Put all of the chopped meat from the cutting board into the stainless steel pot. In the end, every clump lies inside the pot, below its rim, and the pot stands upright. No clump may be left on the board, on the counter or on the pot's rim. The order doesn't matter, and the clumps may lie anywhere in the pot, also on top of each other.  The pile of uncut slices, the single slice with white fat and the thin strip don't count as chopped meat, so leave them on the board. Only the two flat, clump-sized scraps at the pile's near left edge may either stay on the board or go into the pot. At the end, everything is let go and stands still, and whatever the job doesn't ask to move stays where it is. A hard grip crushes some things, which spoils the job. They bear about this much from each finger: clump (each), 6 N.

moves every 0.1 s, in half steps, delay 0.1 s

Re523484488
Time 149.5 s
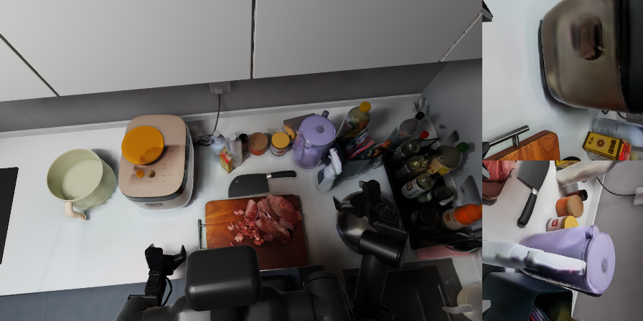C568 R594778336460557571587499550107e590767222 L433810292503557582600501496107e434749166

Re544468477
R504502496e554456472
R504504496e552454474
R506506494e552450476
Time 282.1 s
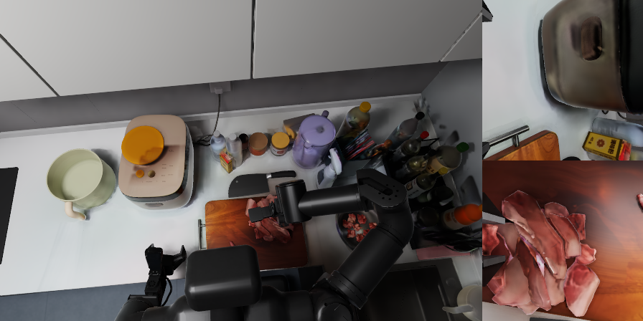C568 R541805313500600500480500598033e600698297 L433810292503557582600501496107e434749166

R573500492500526500500
R573498496500526500500
R573498496500526500500
R571500494500526500500
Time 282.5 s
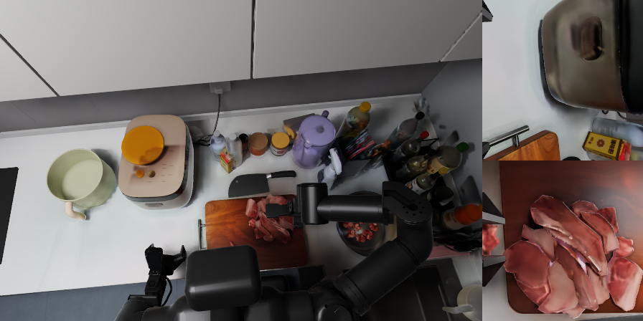C568 R556805312500600500499500600033e612699286 L433810292503557582600501496107e434749166

R571500492500528500500
R573498494500528500500
R569498495500526500500
R569500495500526500500
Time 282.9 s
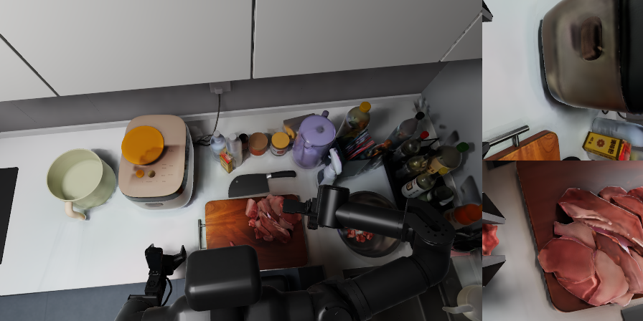C568 R570804311499600500517500598033e620701273 L433810292503557582600501496107e434749166

R573500496500528498500
R571500494500528498500
R571498494500526500500
R573500494500528502500
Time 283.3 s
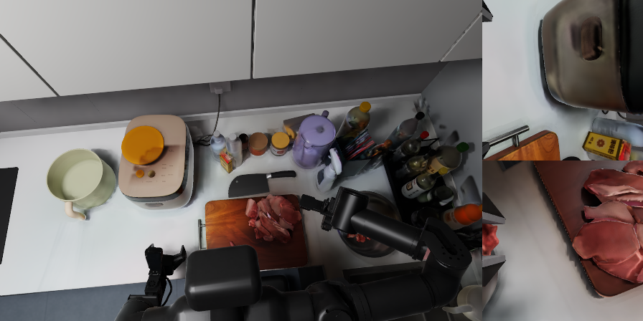C568 R584804310500600500535500594033e626704261 L433810292503557582600501496107e434749166

R571500494500528500500
R571500494500526500500
R573498496500526500500
R573500494500526500500
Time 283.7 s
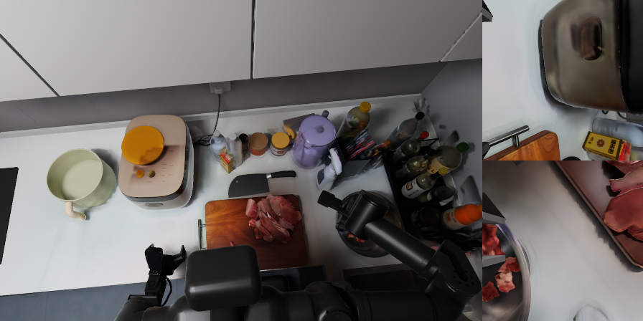C568 R599804309500600500552500586033e628709248 L433810292503557582600501496107e434749166

R571510496500522500500
R571520494500522500500
R569524493500522500500
R553540494500520500500
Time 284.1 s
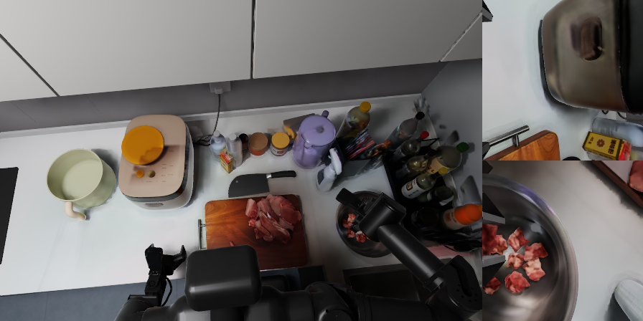C568 R613806308500600500565500576033e629711242 L433810292503557582600501496107e434749166

R541558493498518500500
R535560495498516498500
R526562500500508498500
R518568499
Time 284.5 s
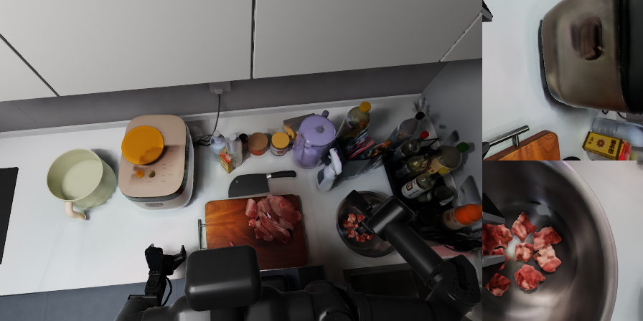C568 R620817307499600501574500568033e628712244 L433810292503557582600501496107e434749166

R516568495
R514548495
R513530493
R506514494496500498510
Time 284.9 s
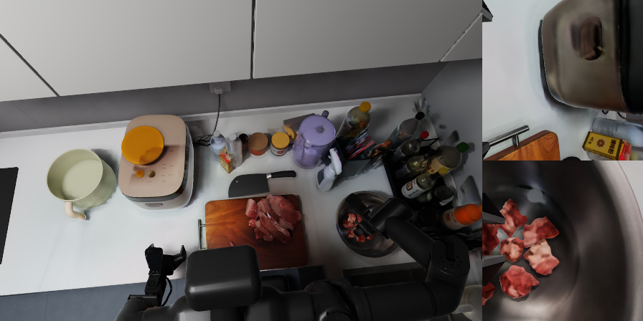C568 R622829308499600501574500567033e627708255 L433810292503557582600501496107e434749166

R504506494498500498510
R504502498500500498507
hold
hold
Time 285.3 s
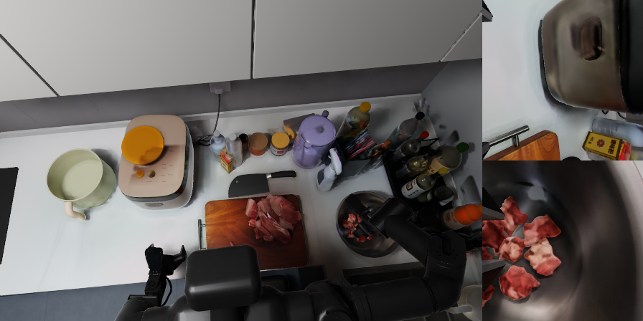C568 R622830307500600500574500567042e627707257 L433810292503557582600501496107e434749166

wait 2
R502480500
R502460500
R489428509
R487404513
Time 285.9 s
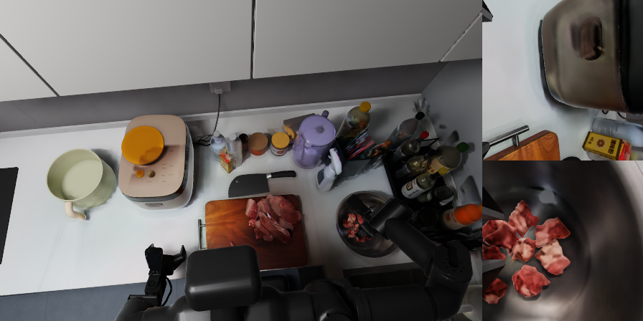C568 R623824305501600498574500568042e628710250 L433810292503557582600501496107e434749166

R473398516506502504500
R463404511
R473444508
R491482507
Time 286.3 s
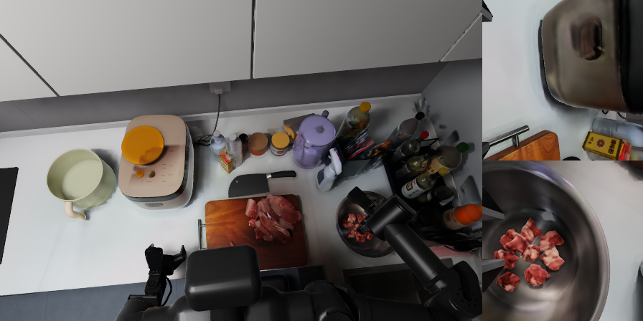C568 R618806307500600499574500567042e629713239 L433810292503557582600501496107e434749166

hold
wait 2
R472500502500498500507
R444500504500494500507
R427498506500486500505
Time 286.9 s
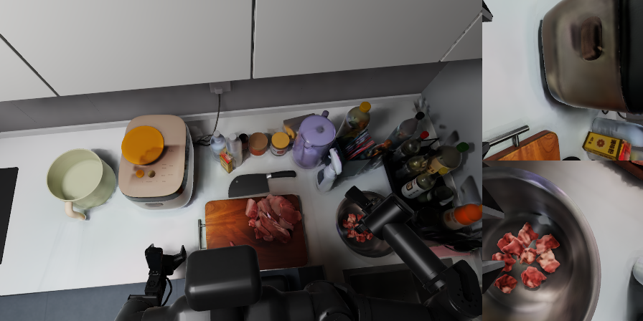C568 R614805307500600500574500567046e629713241 L433810292503557582600501496107e434749166

R429498508502484500500
R429500506500482500500
R431500505500480498500
R431498507502478498500
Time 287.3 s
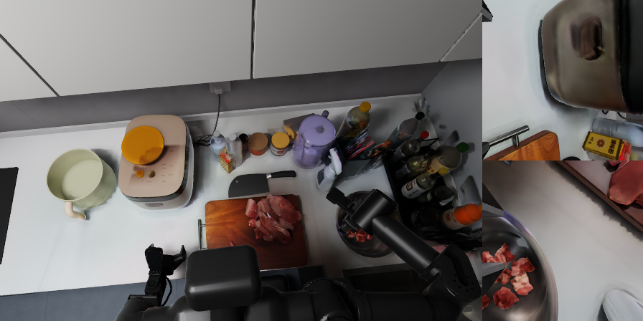C568 R600806308500600500566501575048e628710249 L433810292503557582600501496107e434749166

R431498507500478500500
R433500505500478500500
R434502503500476498500
R432504499498476498500
